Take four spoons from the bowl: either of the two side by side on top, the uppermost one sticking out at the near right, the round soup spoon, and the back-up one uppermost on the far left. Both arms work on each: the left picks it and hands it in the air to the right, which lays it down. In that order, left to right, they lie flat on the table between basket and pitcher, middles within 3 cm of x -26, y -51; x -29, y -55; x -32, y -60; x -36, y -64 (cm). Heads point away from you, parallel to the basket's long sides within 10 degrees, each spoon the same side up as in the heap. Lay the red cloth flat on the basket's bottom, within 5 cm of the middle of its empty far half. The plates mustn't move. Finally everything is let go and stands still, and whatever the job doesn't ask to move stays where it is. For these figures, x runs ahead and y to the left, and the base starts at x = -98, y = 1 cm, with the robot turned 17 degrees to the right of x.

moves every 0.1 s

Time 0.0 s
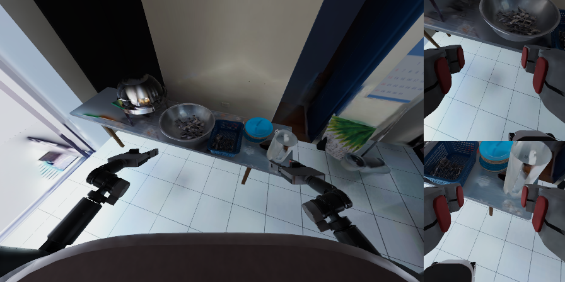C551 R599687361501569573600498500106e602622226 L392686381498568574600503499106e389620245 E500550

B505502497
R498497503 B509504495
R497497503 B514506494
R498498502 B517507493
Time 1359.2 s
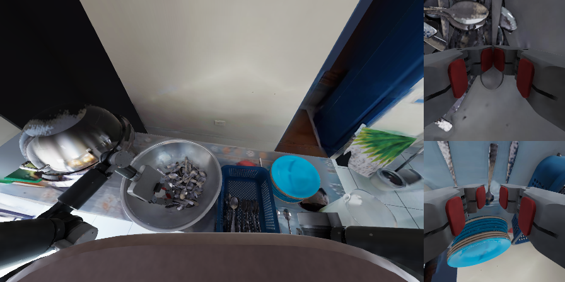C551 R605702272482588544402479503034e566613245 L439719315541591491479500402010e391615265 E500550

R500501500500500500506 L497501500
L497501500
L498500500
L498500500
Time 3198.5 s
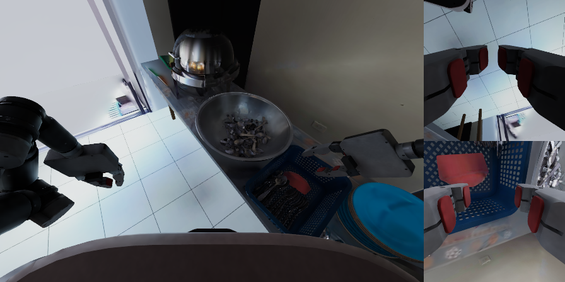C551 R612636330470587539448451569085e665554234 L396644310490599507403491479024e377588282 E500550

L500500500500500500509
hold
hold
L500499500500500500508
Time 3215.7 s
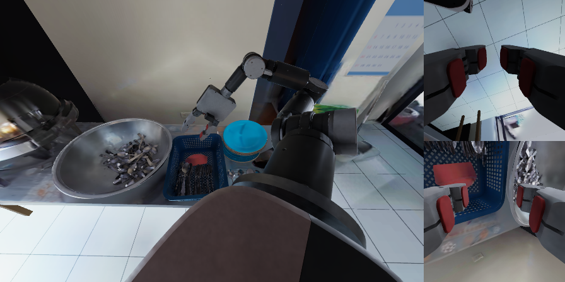C546 R476627388442581497419442496090e589560370 L375650192489599495462491408026e387595161 E445545

B482507500
L500499500500500500508 B482506500
B482506500
B482506500
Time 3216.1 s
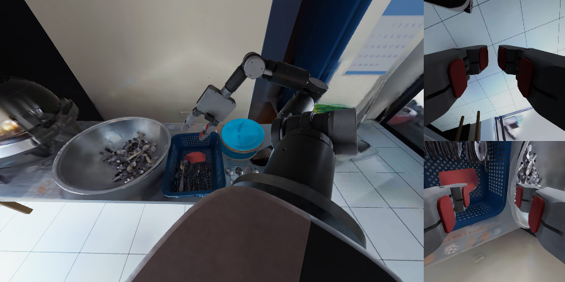C544 R472626389442581496419442495088e586558373 L373649192489599495462491408024e385594161 E445545

L500500500500500500506 B482506500
B482506500
B482506500
L500499500500500500505 B482506500
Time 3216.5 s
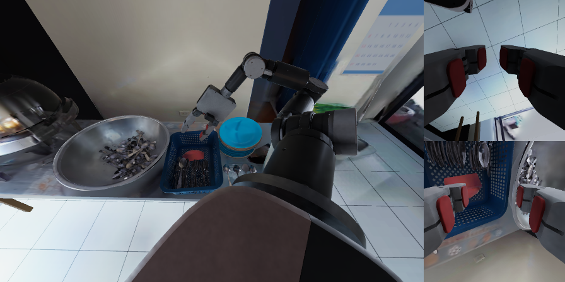C545 R476627390442581498419442496091e589559371 L372650196488599495461491409030e384594164 E445545

L500499500500500500506 B482506500
B482506500
B482506500
L500500500500500500507 B482506500
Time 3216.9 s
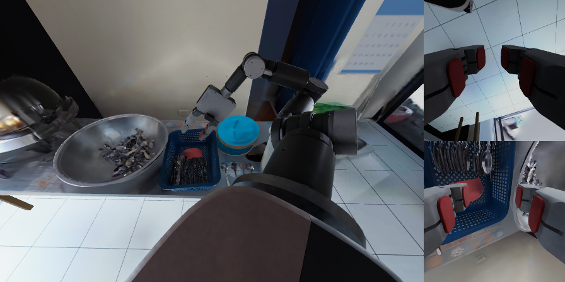C545 R477626387442581497419442496090e590558369 L375649192488599495461491408033e387594160 E445545

B482506500
B482506500
L500499500500500500505 B482506500
L500500500500500500508 B482506500
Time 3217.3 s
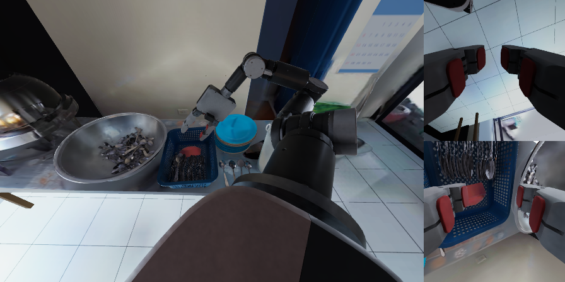C545 R473627389442581497419442495091e587559372 L372650193489599495462491408033e385595162 E445545

B482506500
B482506500
L500499500500500500508 B482506500
B482506500
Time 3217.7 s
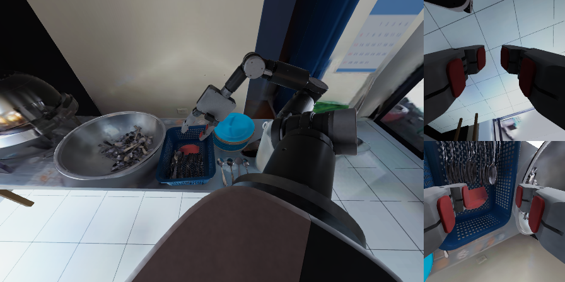C546 R473623383442581497419442495090e586555367 L373646187489599495462491408028e386591156 E445545

B482507500
L500500500500500500506 B482507500
B482507500
B482506500
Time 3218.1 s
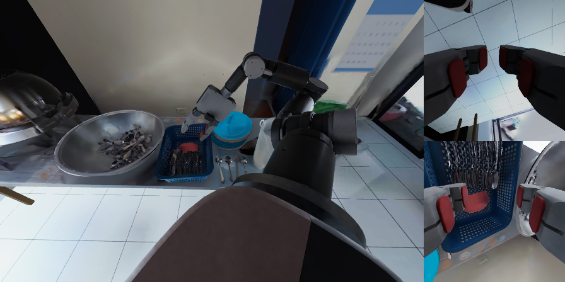C545 R476626390442581498419442497091e589558371 L371649196488599495460491409026e383593164 E445545

B482506500
L500500500500500500507 B482506500
B482506500
B482506500
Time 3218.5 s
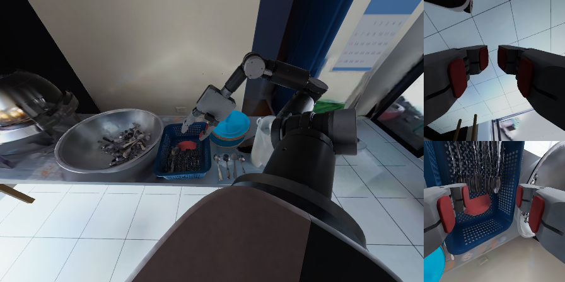C545 R473627390442581498419442496089e586559371 L369650196488599495460491409029e381595164 E445545

L500499500500500500509 B483506500
B483506500
B483506500
L500500500500500500507 B482506499
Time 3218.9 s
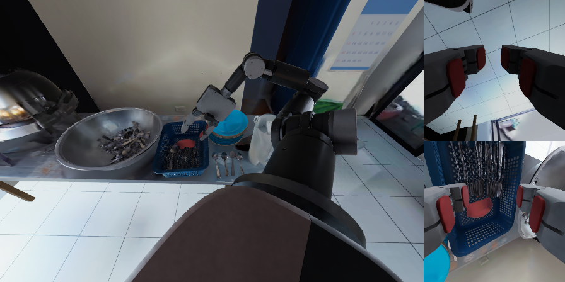C545 R475625390442581497419442495091e589557373 L375648193489599495462491408034e388593162 E445545

B482506499
B482506500
L500499500500500500506 B482506500
B482506500
